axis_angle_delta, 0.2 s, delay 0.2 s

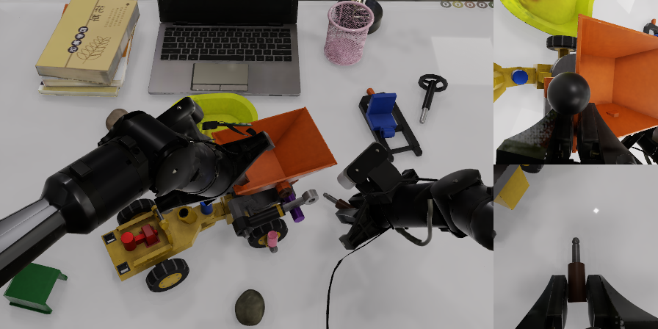R 386 -206 41, 41 42 -81, 71 -71 -1, 15. L 364 -24 161, 40 -34 -85, 29 -83 47, 3. Camera 6 -37 726, 56 -1 -83, -1 -100 0

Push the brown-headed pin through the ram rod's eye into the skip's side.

right position: 0.2 0.0 0.9; rotation: 0.04 -1.00 0.02 1.3; gripper: 0.0
left position: 0.0 0.0 0.0; rotation: -0.37 0.38 0.85 0.1; gripper: 0.0
